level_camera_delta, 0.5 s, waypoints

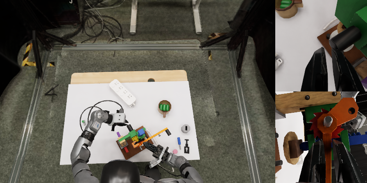R 32 1041 136, -86 -9 50, 14 -99 7, 12. L -67 1029 241, 76 65 -5, -8 1 -100, 9. Camera 1196, -1 92 38, 100 1 0

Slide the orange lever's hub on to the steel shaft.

R498504500493499513515 L500500500499500500499
